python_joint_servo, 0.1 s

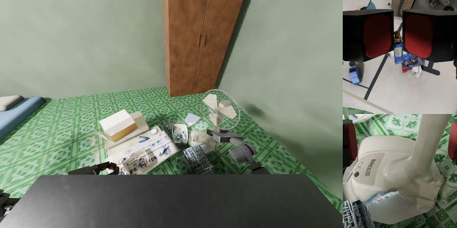R joints 102 -90 73 85 -14 -52 -157, 693 -422 153, 73 -2 -68, -2 -100 2, 106. L joints -144 -30 57 97 73 -42 37, 386 455 87, 54 -39 -75, -62 -79 -4, 2. Torso joints 266. Base. Camera 134 -1 952, 71 1 -70, 0 -100 -1
right.servo_j([1.782, -1.567, 1.266, 1.477, -0.241, -0.907, -2.746])
right.gripper.move(0.106)
left.servo_j([-2.508, -0.520, 0.988, 1.690, 1.281, -0.736, 0.644])
left.gripper.move(0.002)
torso.move(0.266)
base.move(0.000, 0.000, 0.000)

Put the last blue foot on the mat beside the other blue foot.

left.servo_j([-2.495, -0.510, 0.979, 1.672, 1.313, -0.732, 0.617])
left.gripper.move(0.000)
